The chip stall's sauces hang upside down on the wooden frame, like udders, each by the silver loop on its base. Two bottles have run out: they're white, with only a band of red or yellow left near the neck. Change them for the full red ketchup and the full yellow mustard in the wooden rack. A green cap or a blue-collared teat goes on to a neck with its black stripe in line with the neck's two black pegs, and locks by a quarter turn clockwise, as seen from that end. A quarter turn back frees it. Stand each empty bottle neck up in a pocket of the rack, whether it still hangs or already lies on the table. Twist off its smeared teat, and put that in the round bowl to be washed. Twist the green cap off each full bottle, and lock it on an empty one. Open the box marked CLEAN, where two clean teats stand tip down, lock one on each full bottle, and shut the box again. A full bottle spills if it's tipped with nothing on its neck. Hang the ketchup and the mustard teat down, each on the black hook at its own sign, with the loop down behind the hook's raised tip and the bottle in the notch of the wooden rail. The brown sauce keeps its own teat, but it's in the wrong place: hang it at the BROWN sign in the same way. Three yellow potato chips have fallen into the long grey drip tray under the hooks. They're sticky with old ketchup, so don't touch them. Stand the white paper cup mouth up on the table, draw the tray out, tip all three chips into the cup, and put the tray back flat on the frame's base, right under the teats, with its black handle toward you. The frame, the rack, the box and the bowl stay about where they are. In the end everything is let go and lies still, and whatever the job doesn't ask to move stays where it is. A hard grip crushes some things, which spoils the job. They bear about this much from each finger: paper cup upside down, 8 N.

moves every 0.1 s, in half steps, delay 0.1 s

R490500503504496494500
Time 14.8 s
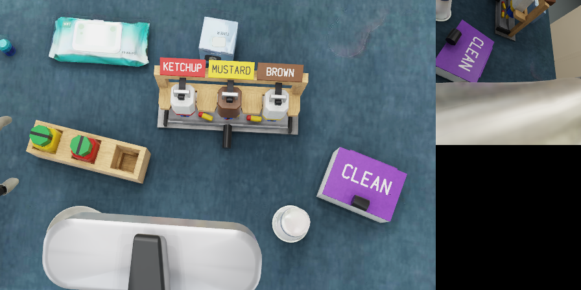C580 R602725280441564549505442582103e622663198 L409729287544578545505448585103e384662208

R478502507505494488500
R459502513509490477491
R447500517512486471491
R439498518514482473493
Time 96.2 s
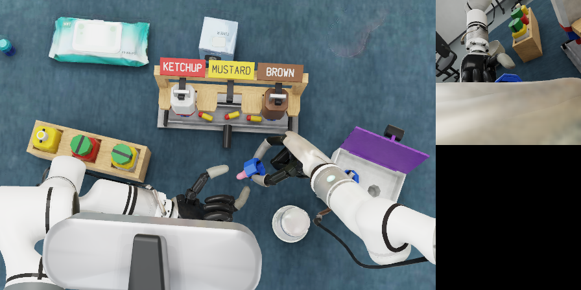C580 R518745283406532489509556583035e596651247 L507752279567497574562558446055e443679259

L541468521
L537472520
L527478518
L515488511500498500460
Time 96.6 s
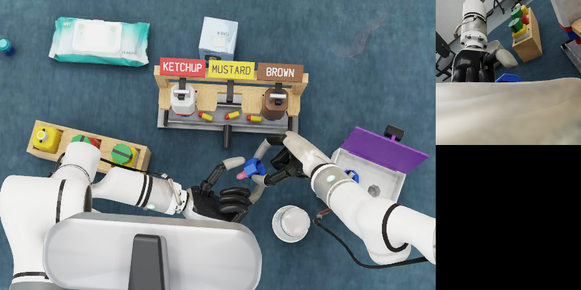C580 R518745283406532489509556583035e596651247 L514747282569498573560557444055e447674261

L504494508500498500460
L500498504500500500471
L500498504500500500471
L500498502500500500471
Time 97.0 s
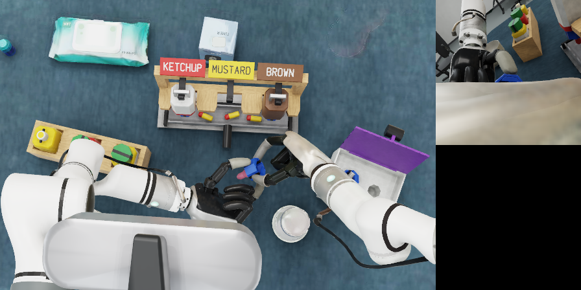C580 R518745284406532489509556583035e596651247 L516746283568498573560557445034e448673262

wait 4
R500500498500500500517
R500500498500500500517
R500500500500500500512
R500502500500500500505
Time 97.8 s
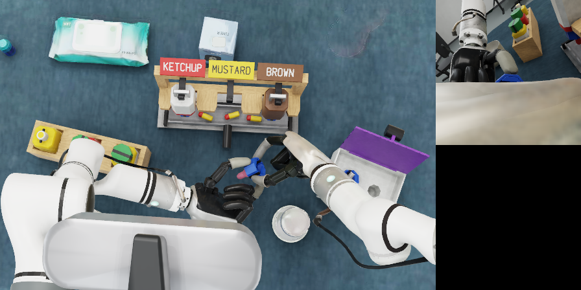C580 R518745283406532489509555583040e596651247 L516746283568498573560557445034e448673262

hold
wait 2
R516490507
R533480514
R545474521
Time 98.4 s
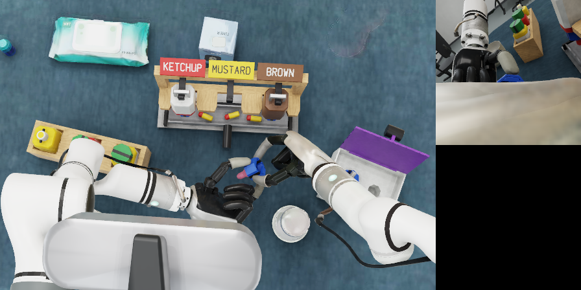C580 R519743284406531489509556583041e597650246 L516746283568498573560557445034e448673262

R547474519
R529484510 L497494508494494496490
R510496503 L493488514488490495490
L486480525479482491490
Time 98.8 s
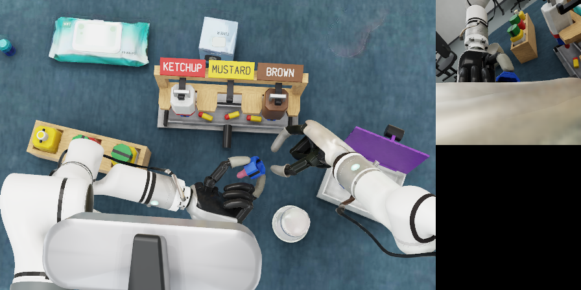C580 R526739287406532490509555583041e600643242 L515745284567500575562555444034e448673262

L480474531473476490490
L478472535473476488490
L480472535473476488490
L480472533473476488490
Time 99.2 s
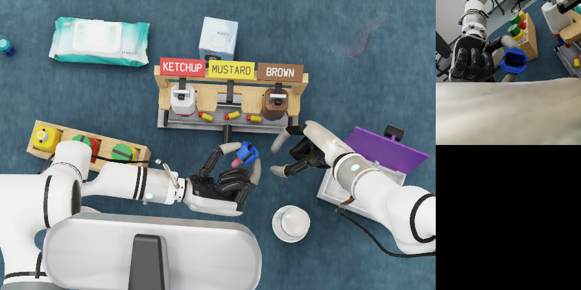C580 R526739287406532489509555583041e600643242 L511740290554511583575539446034e444671262

L480470535473476488490
L478470535473474488490
L478470535473474488490
L478472535471476488490
